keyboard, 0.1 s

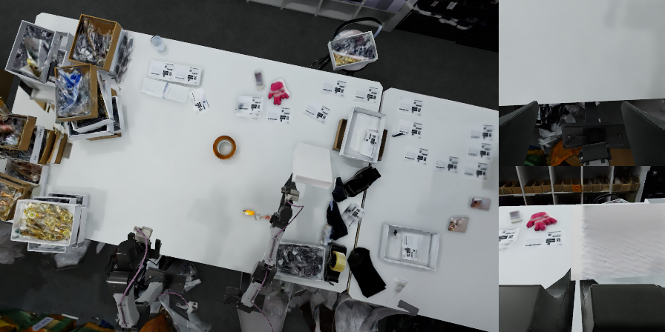R 214 1303 24, 25 -15 96, 97 0 -25, 4. L -453 1196 -281, 13 88 46, 97 -1 -25, 87. Camera 1503, 0 100 5, 100 0 0

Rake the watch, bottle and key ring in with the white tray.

R> a1 f3 w2 x4
